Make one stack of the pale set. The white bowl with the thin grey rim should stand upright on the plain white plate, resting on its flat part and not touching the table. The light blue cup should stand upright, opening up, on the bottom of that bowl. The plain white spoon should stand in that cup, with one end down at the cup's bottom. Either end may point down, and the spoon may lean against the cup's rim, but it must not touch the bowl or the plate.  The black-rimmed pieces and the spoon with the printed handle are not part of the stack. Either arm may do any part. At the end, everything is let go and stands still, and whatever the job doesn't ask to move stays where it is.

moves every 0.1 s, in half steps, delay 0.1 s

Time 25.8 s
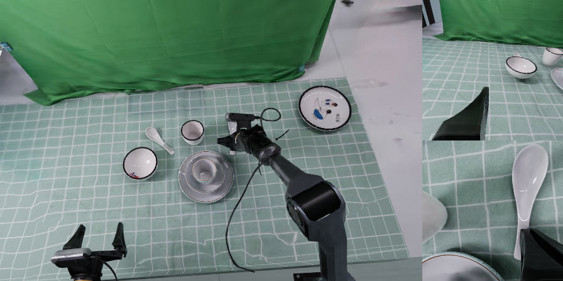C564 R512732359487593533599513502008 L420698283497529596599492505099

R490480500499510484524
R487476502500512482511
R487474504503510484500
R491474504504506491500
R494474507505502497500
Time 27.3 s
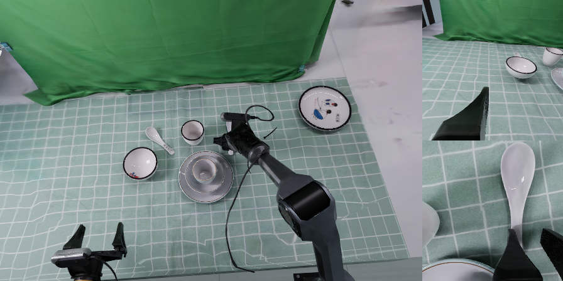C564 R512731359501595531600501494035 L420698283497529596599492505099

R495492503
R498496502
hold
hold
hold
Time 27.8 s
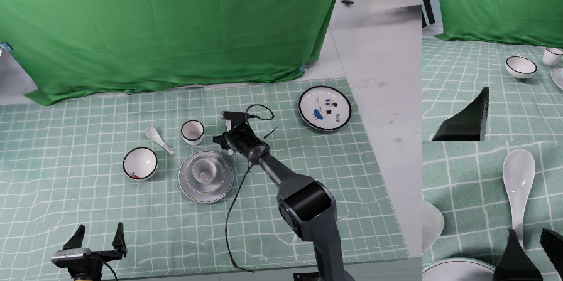C564 R511730359500595533600502494035 L420698283497529596599492505099

hold
R491510502499500496500
R483520503498502491500
R485526501497502493500
R495536493495502493500
R504534493495502495500
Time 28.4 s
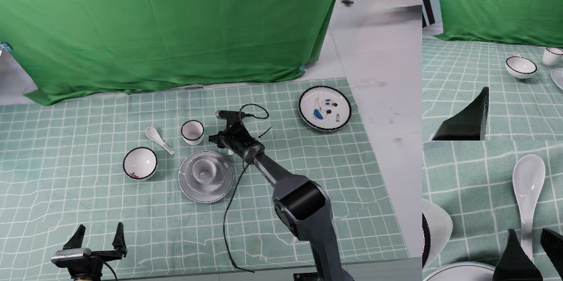C564 R508730361501594535600501495035 L420698283497529596599492505099

R505528495495502497500
R505524495
R505522495
R505518495
R505518495
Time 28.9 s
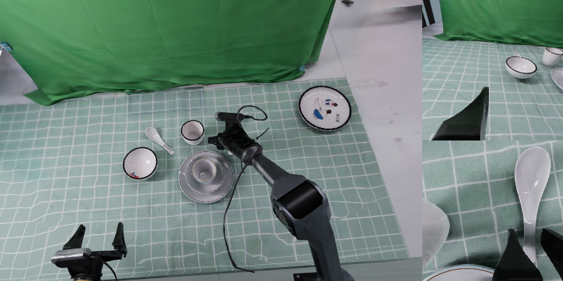C564 R508732360502594534600500494035 L420698283497529596599492505099

R505518495
R505516495496500497465
R505512497498500498465
R502506498498500500480
R502504498498500500488
R502504498498500500488
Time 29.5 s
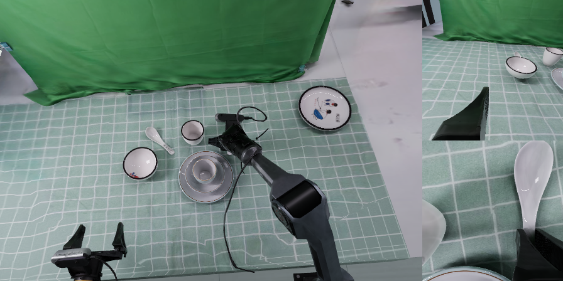C564 R508734360503594533600499494013 L420698283497529596599492505099

R502504498498502500488
R502504498
R502504498
R502504498
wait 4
R500480498500508508490
R498456498501514516490
R490426488492536541490
R480394478485554564490
R464370468478564579490
R453362462472564586490
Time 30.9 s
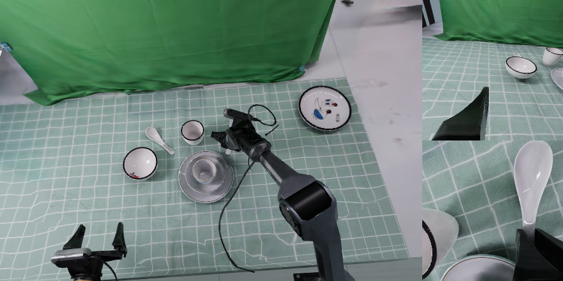C564 R507726357489596526594519472013 L420698283497529596599492505099

R445366450464560589490
R442370443457558589490
R437372436452554588490
R436374434448550587490
R433378429440544584490
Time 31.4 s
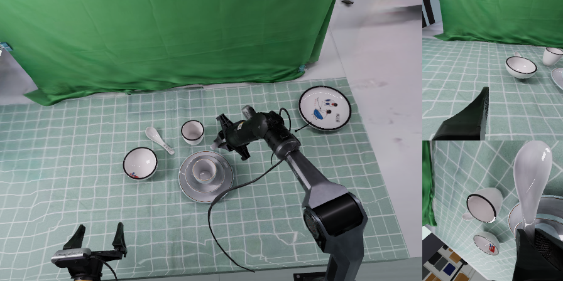C564 R497704347444582513549546426013 L420698283497529596599492505099

R430382425436540583490
R432398425434532574490
R432414423433524568490
R447442438447516550490
R461464451458512534490
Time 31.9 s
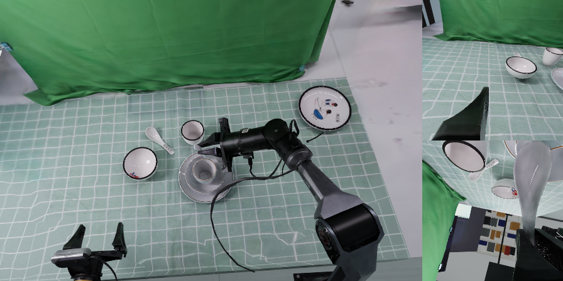C564 R484689334413549503506517402013 L420698283497529596599492505099

R476472469478504520490
R486474481492502511490
R491472486500498508490
R495476487
R494476489
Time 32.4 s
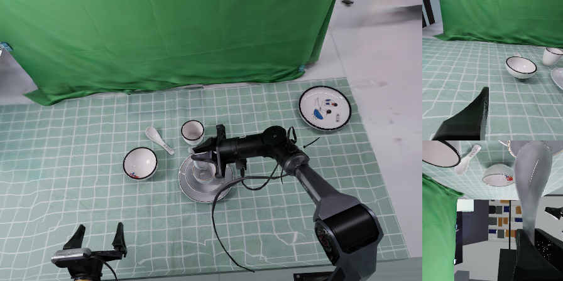C564 R480688331408540501500503400013 L420698283497529596599492505099

R495476487
R496478491
R498484491
R499492496
hold
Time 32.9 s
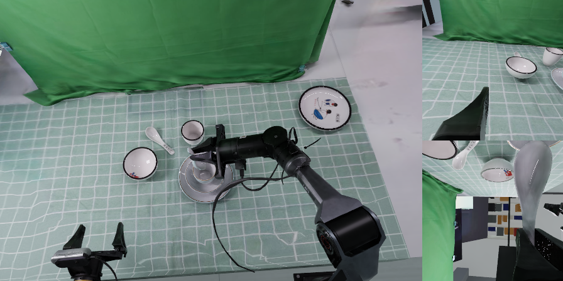C564 R479685329408538501501503400013 L420698283497529596599492505099

hold
hold
R504522499
R509542496
R509570496498502498490
R508588500
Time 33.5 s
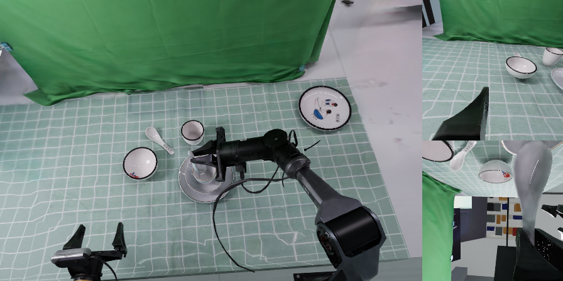C564 R480688327407537500502504400013 L420698283497529596599492505099

R507590507
R504584511
R504566511
R504552511
R504538509
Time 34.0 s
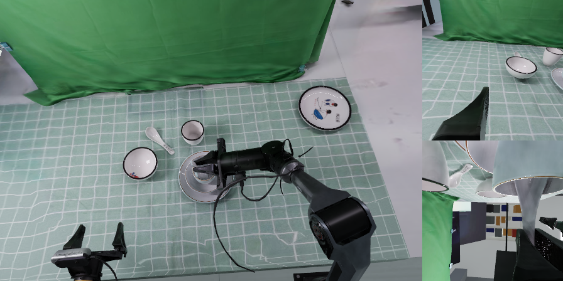C564 R480701326407538500502504400013 L420698283497529596599492505099

R504532509
R504524509
R505522507
R505520507496502497528
R505518507496502497528
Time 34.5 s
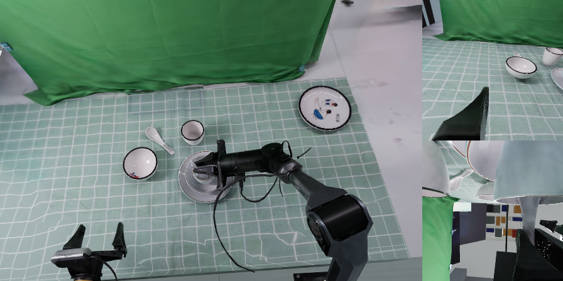C564 R480703327407537500502504400017 L420698283497529596599492505099

R505518507496502497520
R505516507
R505512507
R503508505
R501504504
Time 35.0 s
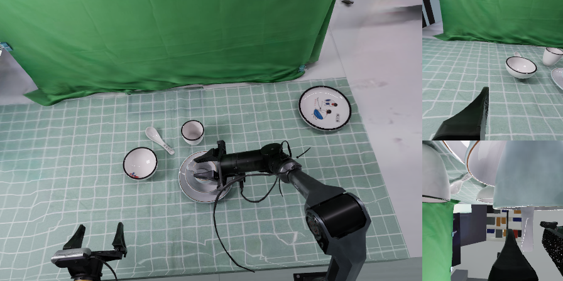C564 R481705327407538500501503400040 L420698283497529596599492505099

hold
hold
hold
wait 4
R516484499504504501500
R533466499506508501500
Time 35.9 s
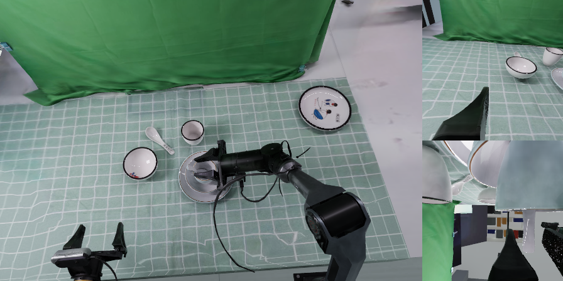C564 R481706328408538500501503400040 L420698283497529596599492505099

R560436496512516502526
R579412494515520505526
R563418462513514505540
R541434431509504504530
R517466424504496503520
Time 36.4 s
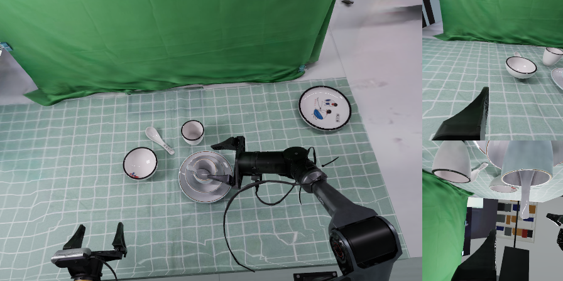C564 R493692326408536513490511401086 L420698283497529596599492505099

R504488429500494502506
R497498453498494502500
R494496470
R495494483
R495492485
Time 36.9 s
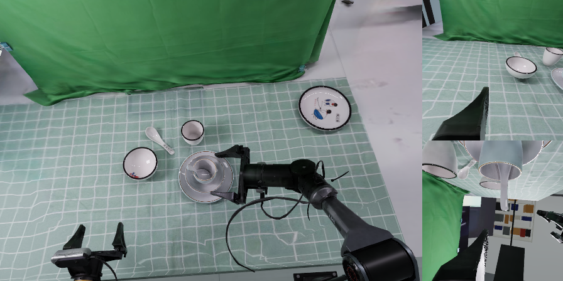C564 R495690318407536512491511401098 L420698283497529596599492505099

R495492487
R495492487
R496494489
R498496491
R499498496
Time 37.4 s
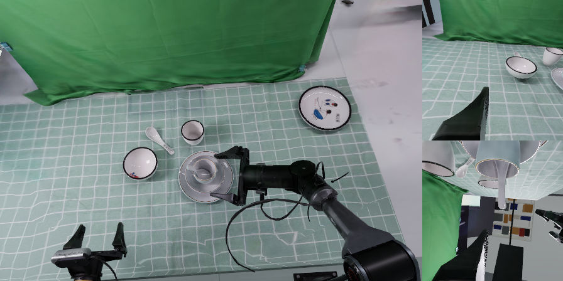C564 R494690317407535512492511401098 L420698283497529596599492505099

hold
hold
hold
hold
hold
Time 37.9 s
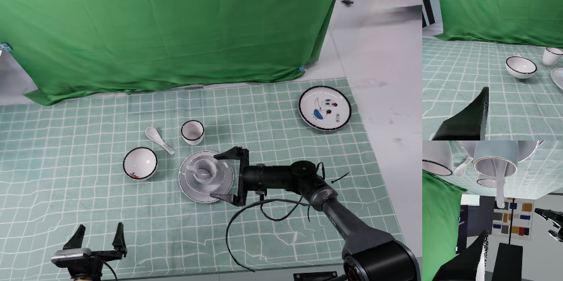C564 R494690316407535511492510401098 L420698283497529596599492505099

hold
hold
hold
hold
hold
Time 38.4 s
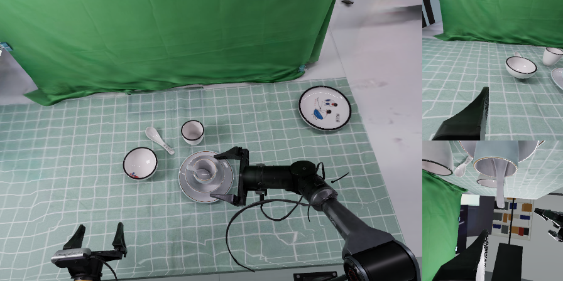C564 R494690316407535511492511401098 L420698283497529596599492505099

hold
hold
hold
hold
hold
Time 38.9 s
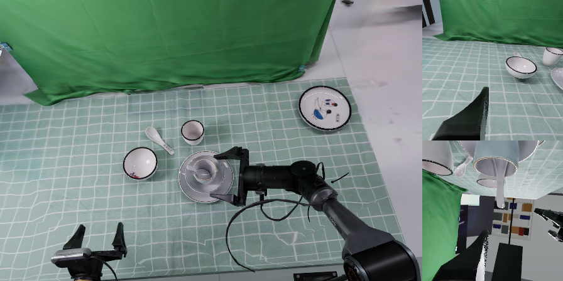C564 R494690316407535511492511401098 L420698283497529596599492505099

done
